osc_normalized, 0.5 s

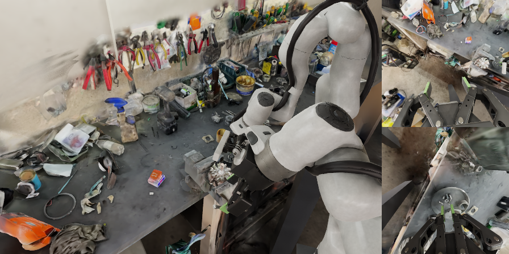R 369 -167 53, 26 -8 -96, 97 6 25, 20. L 346 356 397, 48 -2 -88, -2 -100 2, 88. Camera 324 808 997, 20 -74 -64, -96 -27 1

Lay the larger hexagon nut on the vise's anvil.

[0.026, 0.011, -0.093, -0.004, -0.005, -0.001, 0.54, 0.000, 0.000, 0.000, 0.000, 0.000, 0.000, -1.00]
